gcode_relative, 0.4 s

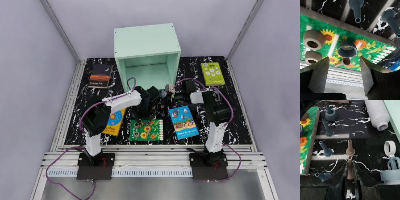R 335 -61 57, -1 96 -28, 100 0 -3, 9. L 203 37 61, -1 1 -100, 40 -92 -2, 56. Camera -170 -14 957, 51 3 -86, 1 -100 -2

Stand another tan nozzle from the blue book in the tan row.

T1 G91 G1 X-1.2 Y-0.7 Z-4.1 A0.0 B0.3 C0.0 S2.4
T2 G91 G1 X1.0 Y-0.6 Z-13.0 A-0.2 B-0.2 C0.0 S56.0
